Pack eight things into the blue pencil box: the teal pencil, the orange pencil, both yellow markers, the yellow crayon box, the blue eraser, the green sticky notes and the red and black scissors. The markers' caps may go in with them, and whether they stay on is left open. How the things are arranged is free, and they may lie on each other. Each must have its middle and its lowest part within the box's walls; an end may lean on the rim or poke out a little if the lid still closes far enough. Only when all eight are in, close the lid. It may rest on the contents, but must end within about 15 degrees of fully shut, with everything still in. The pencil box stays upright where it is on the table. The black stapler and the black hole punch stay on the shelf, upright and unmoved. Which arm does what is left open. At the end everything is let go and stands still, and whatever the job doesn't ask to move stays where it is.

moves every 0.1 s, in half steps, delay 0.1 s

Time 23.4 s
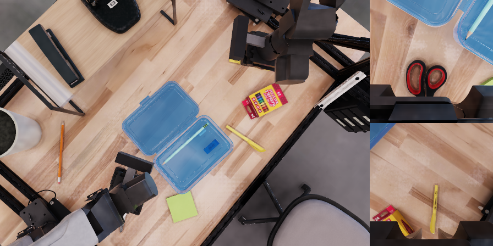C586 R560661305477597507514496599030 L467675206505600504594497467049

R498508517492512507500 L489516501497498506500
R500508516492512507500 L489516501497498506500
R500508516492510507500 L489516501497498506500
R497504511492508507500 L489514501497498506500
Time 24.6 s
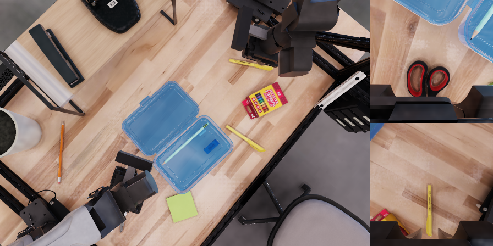C586 R561662308474596506520500598030 L466677206503600503595498468049

L496506500
L496506500
L496506500
L496506500
L496506500499500503460
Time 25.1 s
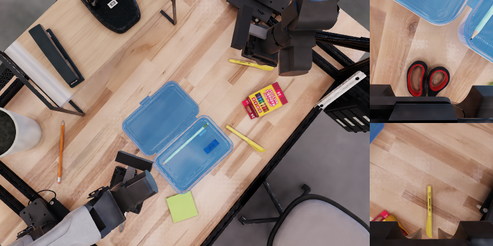C586 R560662308474596506520500598030 L466677206504600503595498468049

L496506500499500503460
L503504498499500498465
L504504495499500498474
L504504495499500498474
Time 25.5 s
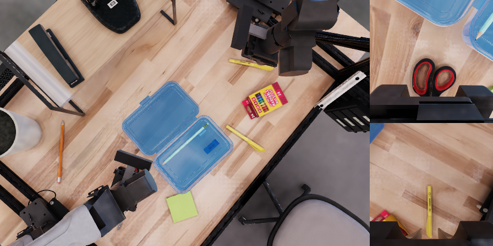C586 R560662308474596506520500598030 L465677207502600504594500467026

L504504495499500498474
R498508501 L504474495499504498490
R494514501 L504444495
R493520504 L508418498500508496490
R487526505 L532402512506510487490
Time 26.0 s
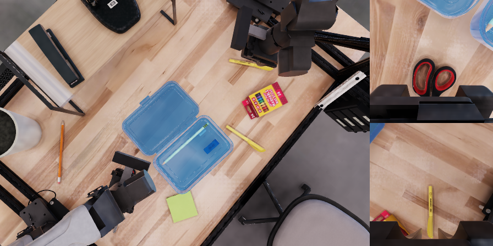C586 R560664307474596504521502598030 L460674205494600499594505467026

R483532507504496500500 L551398524510512481490
R483538510507496500500 L563420533508514482490
R486542515509494500500 L567442537507518484490
R490540515509496500500 L579460545506522487490
